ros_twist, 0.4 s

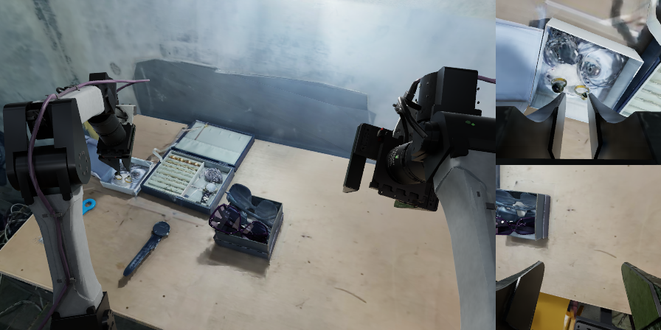R 338 -150 262, 54 25 -80, 15 -97 -21, 87. L 399 445 53, 29 11 -95, 32 -95 -1, 24. Camera -85 -79 717, 65 24 -72, 34 -94 0

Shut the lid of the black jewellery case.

right_twist: {linear: {x: 0.127, y: 0.219, z: -0.086}, angular: {x: 0.44, y: -0.22, z: 0.16}}
right_gripper: {position: 0.087}
left_twist: {linear: {x: 0.188, y: -0.050, z: 0.036}, angular: {x: 0.10, y: -0.56, z: -0.24}}
left_gripper: {position: 0.028}
